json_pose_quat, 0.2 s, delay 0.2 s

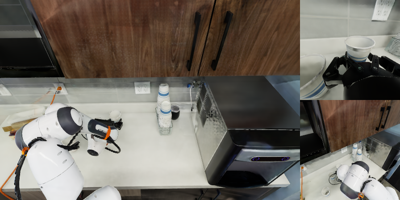R 672 23 95, 94 -25 -24, -24 -97 3, 75. Camera -125 -215 1043, 72 -2 -69, -3 -100 -1
{"arm": {"position": [0.672, 0.023, 0.095], "rotation": [0.089, 0.784, -0.087, 0.608], "gripper": 0.075}}

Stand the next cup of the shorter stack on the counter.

{"arm": {"position": [0.666, 0.007, 0.066], "rotation": [0.091, 0.786, -0.109, 0.602]}}
